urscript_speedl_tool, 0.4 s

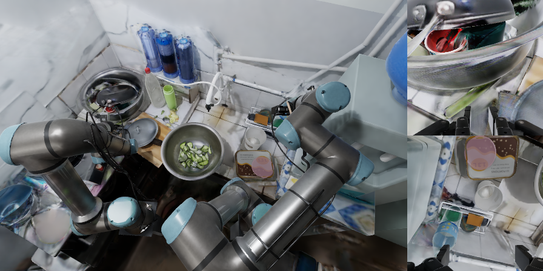R 327 651 467, 3 88 47, -100 0 7, 88. L -536 1030 650, -2 80 60, 100 3 0, 28. Camera 1077, -1 87 49, 100 1 0

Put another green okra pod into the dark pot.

speedl(in_tool([0.000, 0.000, 0.000, 0.00, 0.00, 0.00]), a=5) # right
rq_move(0) # right
speedl(in_tool([0.004, -0.034, 0.022, 0.00, 0.00, 0.00]), a=5) # left
rq_move(57) # left
